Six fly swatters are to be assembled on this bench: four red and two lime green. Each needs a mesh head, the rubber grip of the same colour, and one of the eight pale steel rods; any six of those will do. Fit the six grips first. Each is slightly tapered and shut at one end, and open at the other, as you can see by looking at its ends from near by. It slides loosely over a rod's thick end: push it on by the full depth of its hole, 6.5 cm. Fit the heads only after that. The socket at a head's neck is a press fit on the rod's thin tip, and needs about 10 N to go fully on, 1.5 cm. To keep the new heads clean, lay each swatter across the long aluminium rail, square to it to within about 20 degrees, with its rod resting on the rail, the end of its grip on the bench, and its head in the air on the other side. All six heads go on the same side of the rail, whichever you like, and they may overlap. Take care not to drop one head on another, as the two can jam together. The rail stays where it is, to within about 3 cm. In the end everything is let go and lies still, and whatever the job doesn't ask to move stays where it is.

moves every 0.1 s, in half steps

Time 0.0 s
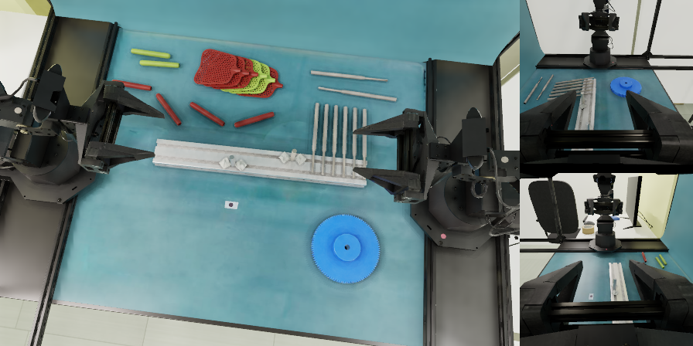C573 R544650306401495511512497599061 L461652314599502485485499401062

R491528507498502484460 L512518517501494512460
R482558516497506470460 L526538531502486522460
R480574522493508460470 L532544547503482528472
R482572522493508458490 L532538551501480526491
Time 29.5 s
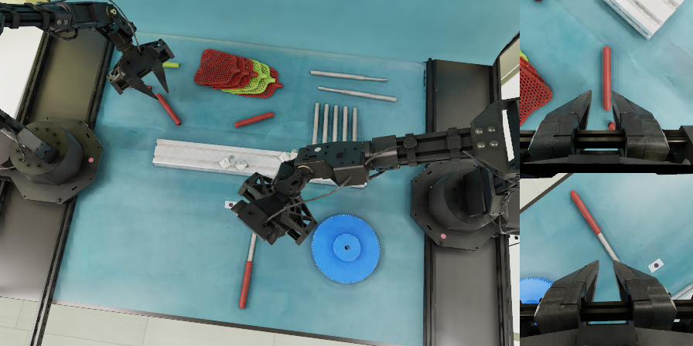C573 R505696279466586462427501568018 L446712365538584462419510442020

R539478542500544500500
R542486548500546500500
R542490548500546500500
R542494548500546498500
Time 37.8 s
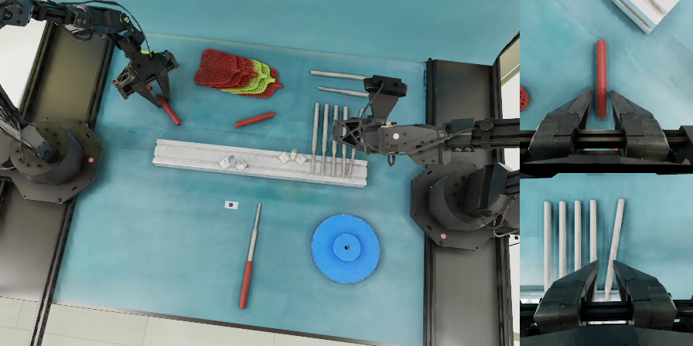C573 R561712339498591541599508487018 L445722364532582453419498441020

R506502499
hold
hold
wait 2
R504512500497514494500
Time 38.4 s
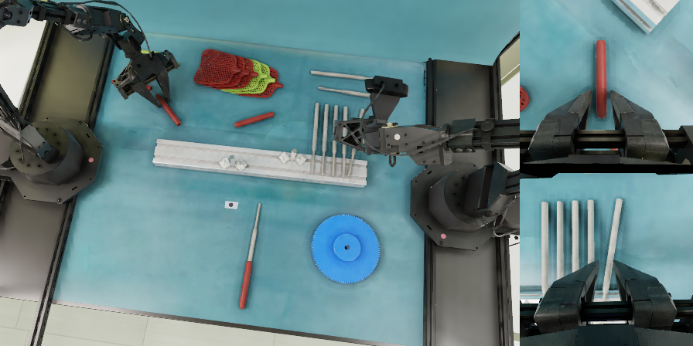C573 R562712339500591541599507486018 L445722364532582453419498441020

R506520499495524493500
R500516500495522493500
R494514501497514494500
R492512501497508494500
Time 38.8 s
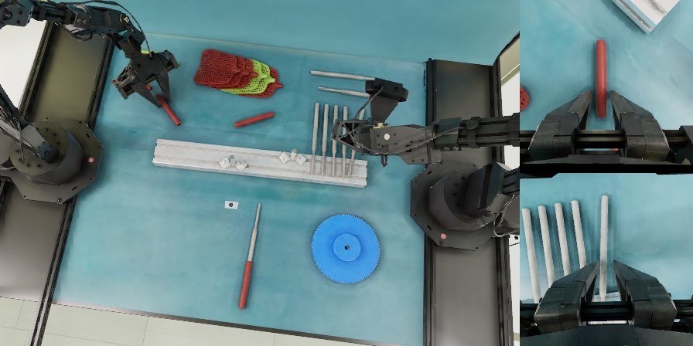C573 R564715338509592539597502474018 L445722364532582453419498441020

R492514501497506494500
R490514501497506494500
R490514501498506496500
R492508501
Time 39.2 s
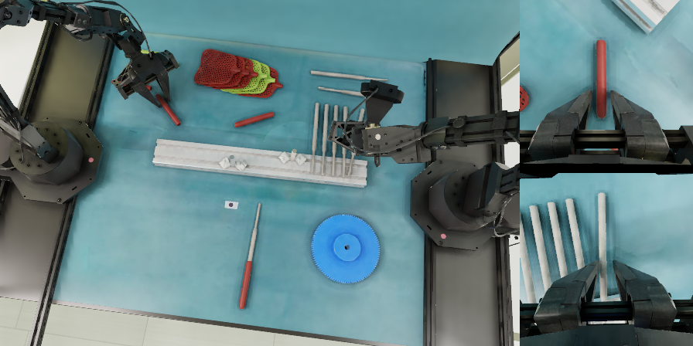C573 R564718338513592537596498471018 L445722364532582453419498441020

R490502501
R490498501
R490498501
R490498501
R490498501
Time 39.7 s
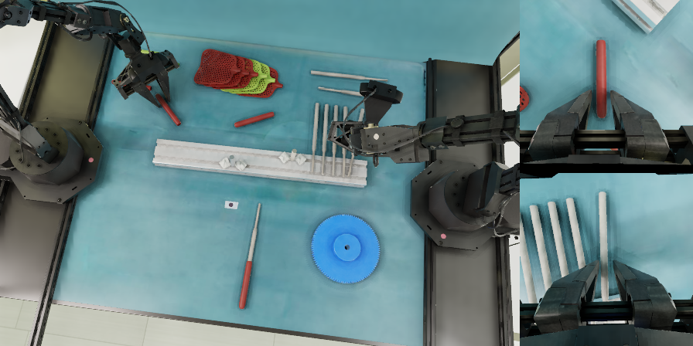C573 R563718338513592537596498471018 L445722364532582453419498441020

R494498501
hold
hold
hold
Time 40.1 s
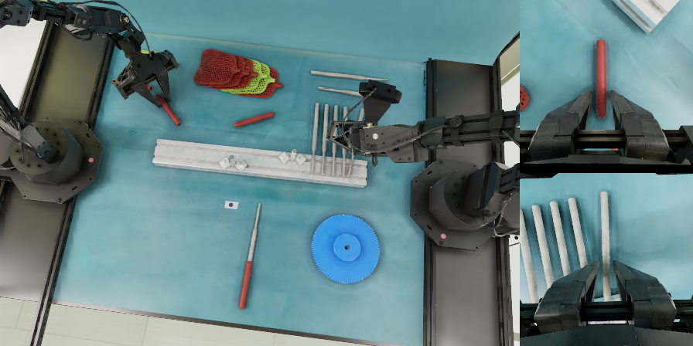C573 R563718338513592537596498471018 L445722364532582453419498441020

R500500500500500498482 L500500500500500500480
R500500500500500500482 L500500500500500500480
R500500500500498500493 L500500500500500500490
R500500502500500500493 L502498500500500500491
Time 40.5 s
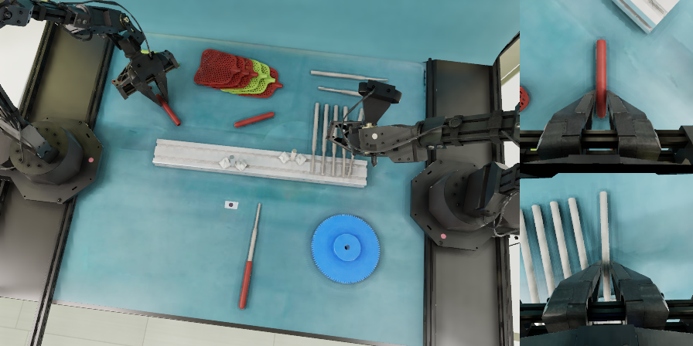C573 R563718338513592537596498471008 L445722364532582453419498441010

R500500502500500500493 L502500498500500500491
L500500498500500500491
R500456500502496500493 L500460500
R500412500502494500493 L500424498
R496400496504480502493 L504398500502488498491
R489412491504466502493 L506392497502476498491
